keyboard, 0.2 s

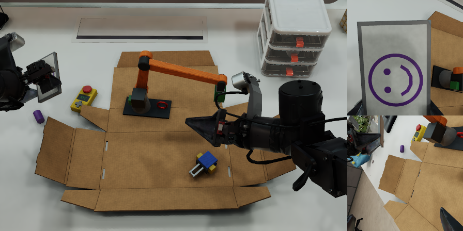R 50 536 357, -86 34 38, 49 77 41, 81. L -273 567 471, 33 74 59, 88 -47 9, 59. Camera 698, 0 82 58, 100 0 0

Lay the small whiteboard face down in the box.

R> a5 r18 w2 k10 e2 j14 L> d36 r19 s21 i3 e1 l10 x13
